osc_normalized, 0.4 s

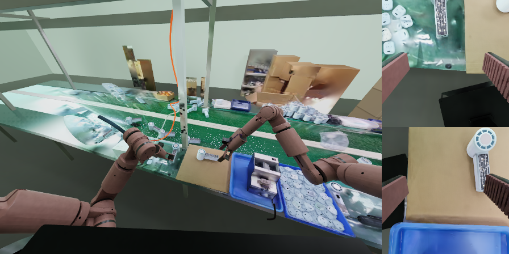R 525 -136 169, 10 45 -89, 97 -22 0, 81. L 505 170 157, 46 -11 -88, -23 -97 0, 81. Base. Camera 52 0 707, 81 4 -59, 4 -100 -1

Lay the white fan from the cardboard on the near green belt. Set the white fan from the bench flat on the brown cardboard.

[0.000, 0.000, 0.000, 0.000, 0.000, 0.000, -0.98, 0.000, 0.000, 0.000, 0.000, 0.000, 0.000, -0.99, 0.116, -0.055, 0.022]
